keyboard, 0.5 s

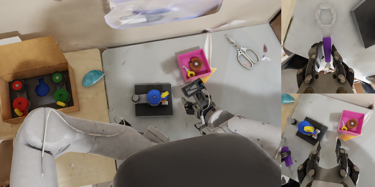R 179 976 225, -39 69 61, 85 2 52, 50. L 15 1051 61, -7 99 10, 60 -4 80, 23. Camera 1088, 0 97 23, 100 0 0

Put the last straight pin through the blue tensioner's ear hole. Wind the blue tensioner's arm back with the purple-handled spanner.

R> d6 r1 w3 k2 l1 L> d2 f21 s3 x23
